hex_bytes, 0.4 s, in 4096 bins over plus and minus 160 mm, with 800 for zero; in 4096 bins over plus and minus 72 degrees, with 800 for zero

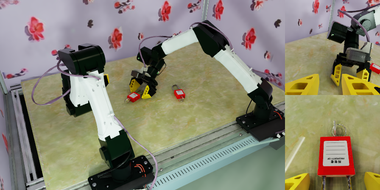R -20 680 966, -53 60 -59, -74 0 67, 63. L -160 557 917, 62 -3 78, 76 -20 -61, 26. Camera 693, 0 58 81, 100 0 0

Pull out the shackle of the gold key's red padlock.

8047FD8058028037FD565800800800800800800B80
